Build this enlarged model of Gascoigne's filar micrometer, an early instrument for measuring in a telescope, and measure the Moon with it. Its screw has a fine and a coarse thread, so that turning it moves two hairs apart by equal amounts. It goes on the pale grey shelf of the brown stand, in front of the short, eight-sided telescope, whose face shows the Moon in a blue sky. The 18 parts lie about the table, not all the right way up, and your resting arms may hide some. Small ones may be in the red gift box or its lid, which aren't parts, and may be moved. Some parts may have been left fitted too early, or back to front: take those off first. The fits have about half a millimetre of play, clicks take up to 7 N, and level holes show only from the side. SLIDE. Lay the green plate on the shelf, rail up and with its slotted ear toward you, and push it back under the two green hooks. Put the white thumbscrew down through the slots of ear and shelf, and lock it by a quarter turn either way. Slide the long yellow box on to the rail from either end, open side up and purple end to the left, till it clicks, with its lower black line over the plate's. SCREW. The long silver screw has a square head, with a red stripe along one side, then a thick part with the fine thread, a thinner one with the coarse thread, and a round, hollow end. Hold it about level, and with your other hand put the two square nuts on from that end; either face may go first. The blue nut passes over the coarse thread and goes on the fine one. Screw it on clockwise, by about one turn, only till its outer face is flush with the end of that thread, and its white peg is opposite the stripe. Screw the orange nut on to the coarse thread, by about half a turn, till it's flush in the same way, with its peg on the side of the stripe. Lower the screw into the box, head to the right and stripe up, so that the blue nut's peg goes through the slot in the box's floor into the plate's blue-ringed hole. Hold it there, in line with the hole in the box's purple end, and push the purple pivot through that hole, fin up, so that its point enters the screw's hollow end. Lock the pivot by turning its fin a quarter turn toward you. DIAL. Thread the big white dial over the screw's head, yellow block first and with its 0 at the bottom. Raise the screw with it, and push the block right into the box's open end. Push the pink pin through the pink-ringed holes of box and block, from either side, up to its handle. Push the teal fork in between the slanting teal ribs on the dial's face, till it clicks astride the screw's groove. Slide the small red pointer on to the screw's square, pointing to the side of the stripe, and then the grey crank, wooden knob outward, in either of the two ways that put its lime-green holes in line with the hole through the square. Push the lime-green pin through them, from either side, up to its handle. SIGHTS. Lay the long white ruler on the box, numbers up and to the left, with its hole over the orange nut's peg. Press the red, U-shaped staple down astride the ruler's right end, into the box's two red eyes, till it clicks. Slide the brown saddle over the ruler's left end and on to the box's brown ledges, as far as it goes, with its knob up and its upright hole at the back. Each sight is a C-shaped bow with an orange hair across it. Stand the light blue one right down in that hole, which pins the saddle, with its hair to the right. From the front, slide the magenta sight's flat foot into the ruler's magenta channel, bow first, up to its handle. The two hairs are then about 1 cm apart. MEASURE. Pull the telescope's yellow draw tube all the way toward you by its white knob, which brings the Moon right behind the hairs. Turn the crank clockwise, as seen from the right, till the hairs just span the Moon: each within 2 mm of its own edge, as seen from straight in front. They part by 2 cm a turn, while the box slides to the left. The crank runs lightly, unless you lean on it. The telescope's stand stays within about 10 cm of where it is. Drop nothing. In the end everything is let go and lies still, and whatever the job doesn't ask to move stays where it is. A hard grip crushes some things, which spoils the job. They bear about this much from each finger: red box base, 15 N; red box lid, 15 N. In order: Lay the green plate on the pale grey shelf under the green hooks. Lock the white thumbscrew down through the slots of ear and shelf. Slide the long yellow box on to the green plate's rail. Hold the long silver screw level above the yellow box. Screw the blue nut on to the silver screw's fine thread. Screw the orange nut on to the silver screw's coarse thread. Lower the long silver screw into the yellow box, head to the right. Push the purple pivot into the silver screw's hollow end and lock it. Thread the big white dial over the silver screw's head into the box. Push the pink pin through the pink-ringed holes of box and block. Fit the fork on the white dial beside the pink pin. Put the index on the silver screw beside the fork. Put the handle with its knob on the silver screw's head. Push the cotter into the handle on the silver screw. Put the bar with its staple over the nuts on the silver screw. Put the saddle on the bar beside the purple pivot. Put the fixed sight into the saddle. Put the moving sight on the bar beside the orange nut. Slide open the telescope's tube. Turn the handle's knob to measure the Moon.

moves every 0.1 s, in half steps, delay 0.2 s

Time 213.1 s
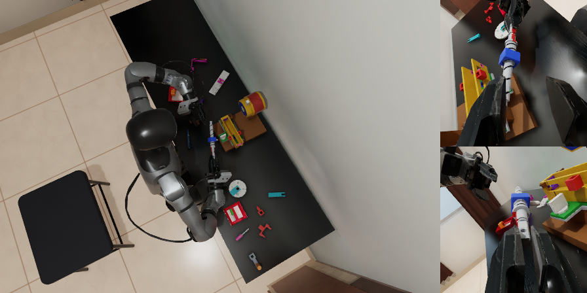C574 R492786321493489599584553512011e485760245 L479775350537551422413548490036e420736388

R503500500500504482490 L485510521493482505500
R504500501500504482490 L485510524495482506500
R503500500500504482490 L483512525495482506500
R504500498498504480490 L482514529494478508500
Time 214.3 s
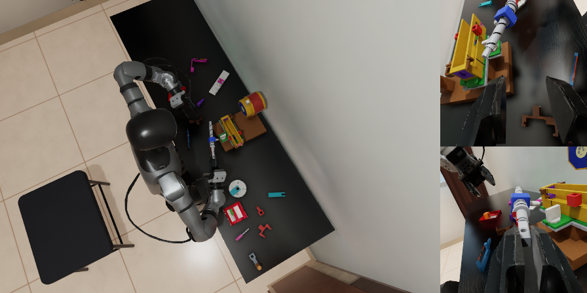C574 R492786321491492599597523510011e484760245 L470781362554551433416537461036e413729385

R504498501500504482490e488506496 L479516529495480509500
R504498501501504480490 L476516532494478511500
R506498502499504479490 L476516532495476509500
R506498499501506483490 L479516529496480507500
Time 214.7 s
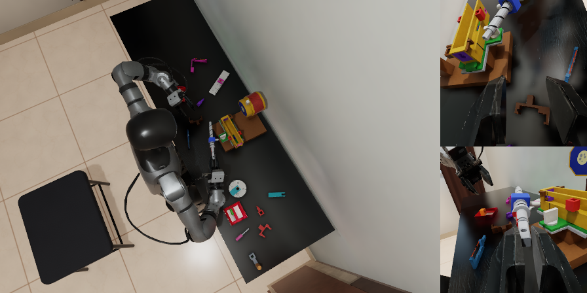C574 R492786321491494599599513510011e483761244 L468783365559551437419534451036e413728384

R506496499501506483490 L479516529495480509500
R507496498502506481490 L478516531495480509500
R506496499501504480490 L475518531494478511500
R506496499501504480490 L473518533497476510500
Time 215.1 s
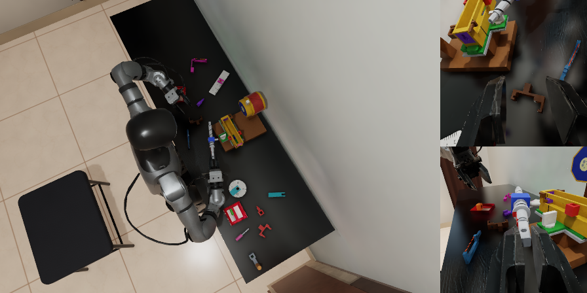C574 R492785321490495599599502510011e483761244 L465784369564551442424530442036e412728384

R506496499501504483490 L475516531497478510500
R507496498501506483490 L475516531497480510500
R507498498501506483490 L473518533497480510500
R507496498502506481490 L471520533496478512500
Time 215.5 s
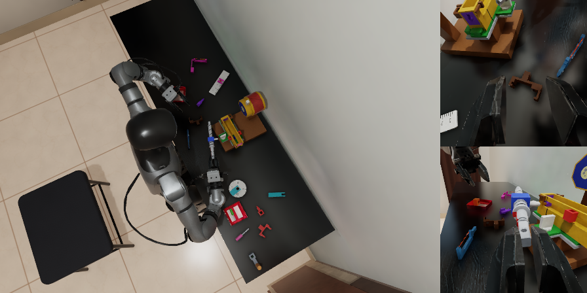C574 R492785321490496599599491510011e483761244 L462786374568552448430526434036e412727383

R507496498502506481490 L469520532496478512500
R507496498501506483490 L473518527497480510500
R506494499501504483490 L472518528497480510500
R507494501502504481490 L470518530497478510500
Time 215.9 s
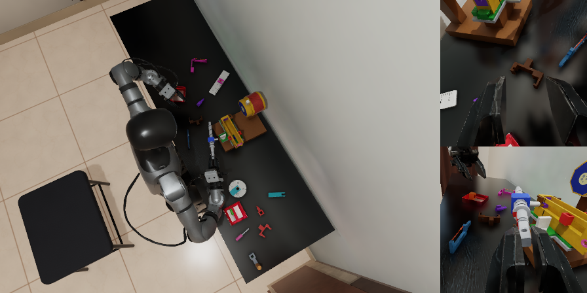C574 R492785321490498600598480509011e482761244 L459788378571554454436521426036e412728384

R507494501502504481490 L468520533496478512500
R507494498502506481490 L469520532496478512500
R507494498503506484490 L470518530497480510500
R506492499504506483490 L469518529497480510500
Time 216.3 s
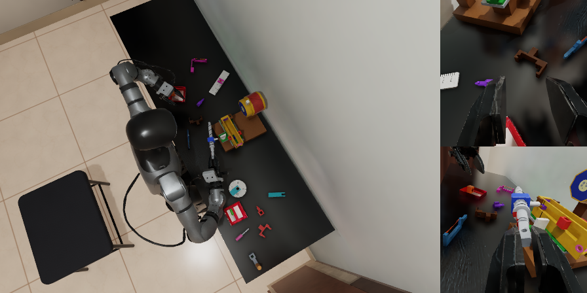C574 R492785321490500600594468509011e482761244 L456790383574555462445517418036e412729384

R507492501504504483490 L466520529497480513500
R507492501504504483490 L465520531497478513500
R507492501504506483490 L463520532497478513500
R508492499504506485490 L464520528497480513500
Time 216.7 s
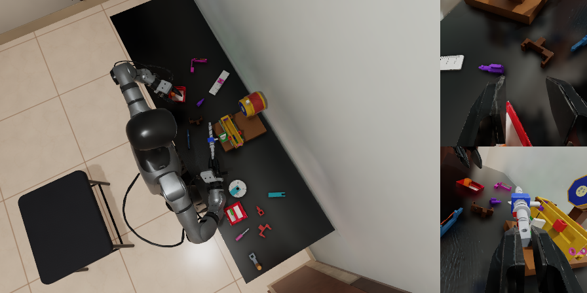C574 R492785321490501600591459509011e481760243 L454792386576557468452514413036e412730384

R506492499505506484490 L464520528497482513500
R507492501504506483490e487506497 L463520529497480513500
R506490502504506483490 L462520531497478513500
R509488502504506483490 L461520532497478513500
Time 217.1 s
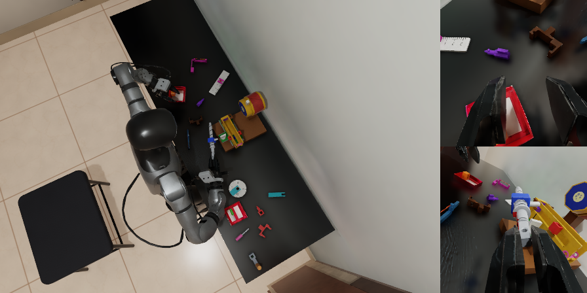C574 R492785321491502600586449509011e481760243 L451794391577559474461510408036e412731384

R509490502504504483490 L463518529497482513500
R507492501505504491490 L463518529497482513500
R507492501505506497490 L462518528499482514500
R507492501506506502490 L460520527497482516500
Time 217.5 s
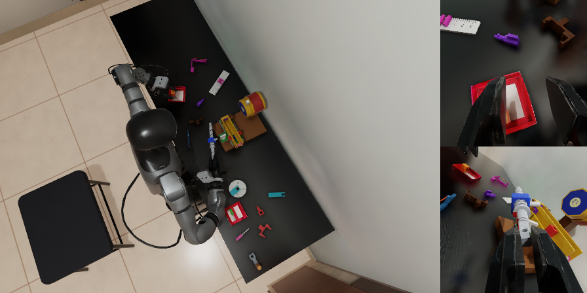C574 R492785321491504600580440509011e479761242 L448796395577560481471507405036e412732385

R507492501506506502490 L461518525497484516500
R506492502506504502490 L464518522497484513500
R507492501504504501490 L464516519497486513500
R506494499 L466514516498488512500
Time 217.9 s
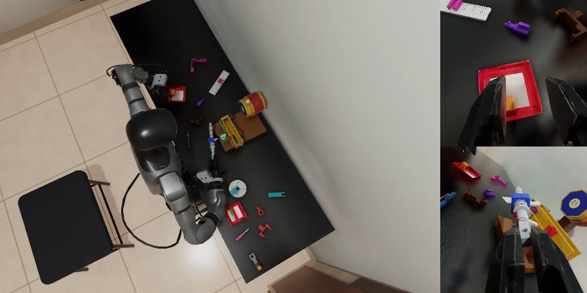C574 R492785321492503600579439508011e479761242 L446798399577563486479504402036e412733385

R504494501 L466512516500490513500
R503496500 L466514516500490513500
L466514516500490513500
L467514515500490513500
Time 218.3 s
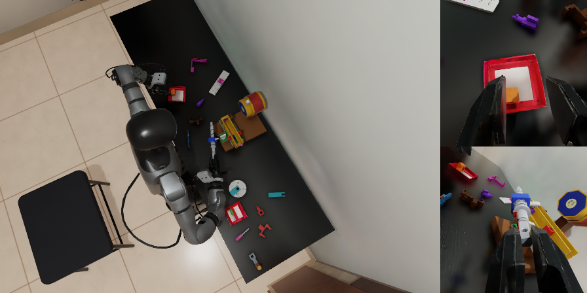C574 R492784321493502600579439507011e479761242 L444799401577564490485503401036e412733385

L467512512498492512500
L467512512498492512500
L467512512500492513500
L467512512500492513500
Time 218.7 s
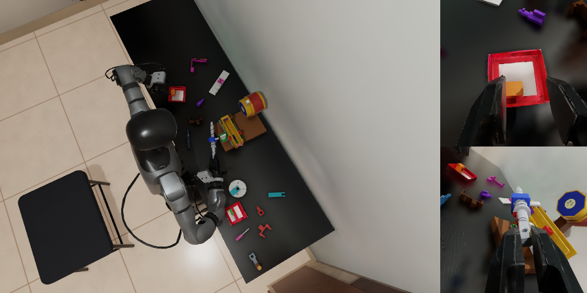C574 R493784321493501600579439506011e479761242 L443800403576565492489501401036e412734385

L468512510500492513500
L469510513500492510500
L468510510498492512500
L467510512500492513500
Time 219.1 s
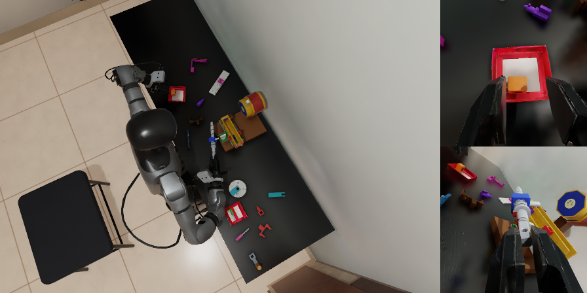C574 R493784321493502600579439506011e479761242 L442801404575566495492500400036e412734385

L467510512500492513500
L469510513501492511500
L470508512501494511500
L471508507501496511500
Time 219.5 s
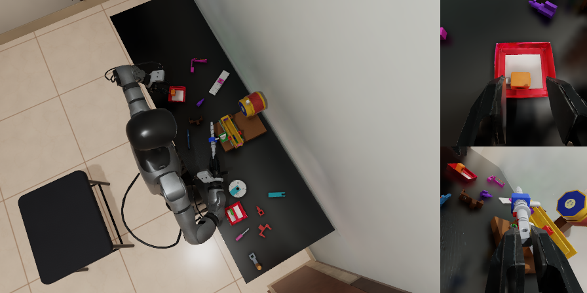C574 R493784321493502600579439506011e479761242 L441801406575566497496499400036e412735385

L471508504500498510500
L473506504501498508500
L473506504502498510500
L473504504502498510500
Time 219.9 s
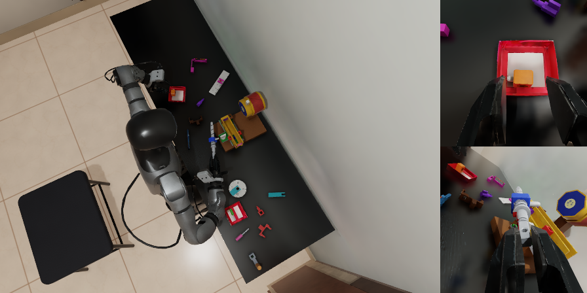C574 R493784321493502600579439506011e479761242 L440802406574567497497499400036e412735385

L480504502501500508500
L487502500
L493502499
L496500499
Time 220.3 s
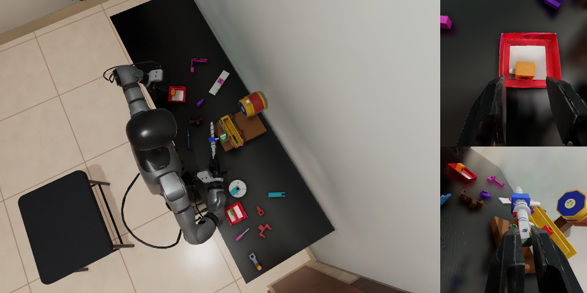C574 R493784321493502600579439506011e479761242 L438802407572569499498500400036e411735385

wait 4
L511514499500504497500
L521524496498506496500
L521526496498508496500
L520520498501506496500
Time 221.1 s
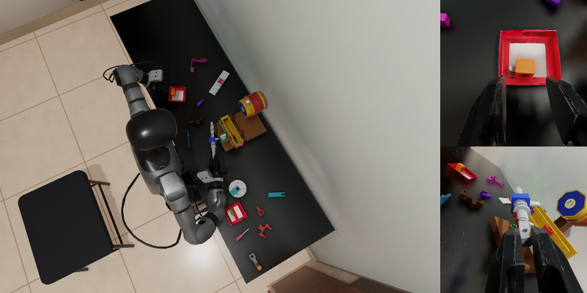C574 R493784321493502600579439506011e479761242 L438803406572569497497499400036e412736385

L520516501501504496500
L520514501
L517512501501504496500
L513508500
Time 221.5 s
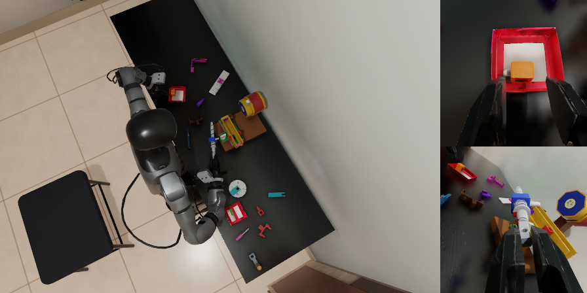C574 R493784321493502600579439506011e479761242 L440807405573568494494498400036e412740386

L512506502
L512504502
L514508501
L514510501
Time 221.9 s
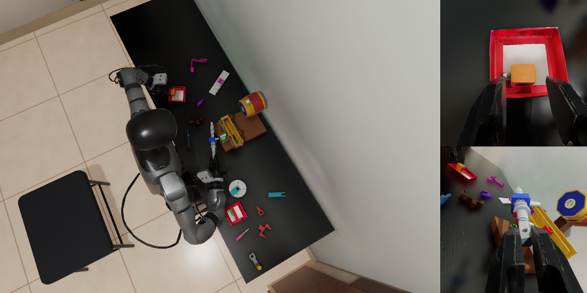C574 R493784321493502600579439506011e479761242 L442809405573568493492498400036e413742386

L513508500
L509502502
L507500501
L507500501
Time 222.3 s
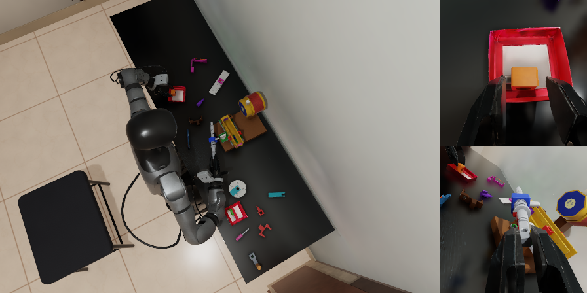C574 R493784321493502600579439506011e479761242 L443810405573568493492499400036e413743387

L507500501
L507500501
L506500499
hold
hold
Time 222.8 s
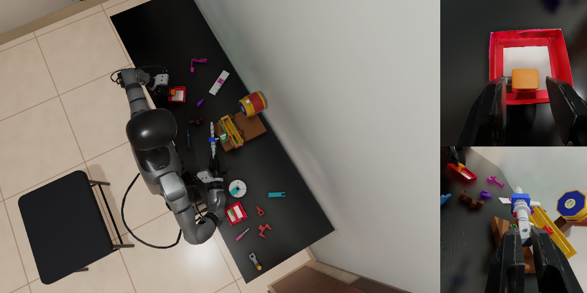C574 R493784321493502600579439506011e479761242 L443810405574567493492499400036e413743387

hold
L503498500500500500494
L504498501500500500494
L503498500
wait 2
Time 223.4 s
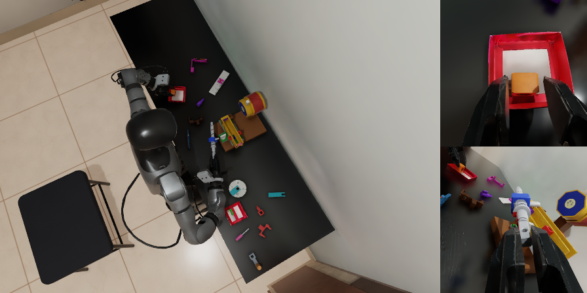C574 R493784321493502600579439506011e479761242 L444810405574567493492499400032e413743387

hold
hold
hold
hold
hold
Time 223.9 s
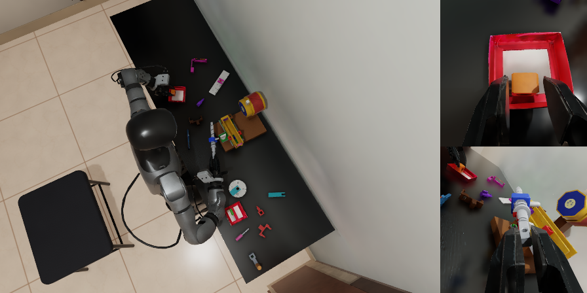C574 R493784321493502600579439506011e479761242 L444810405574567493492499400031e413743387

L500500500500500500469
L500500500500500500469
L500500500500500500478
L500500500500500500477
L500500500500500500477
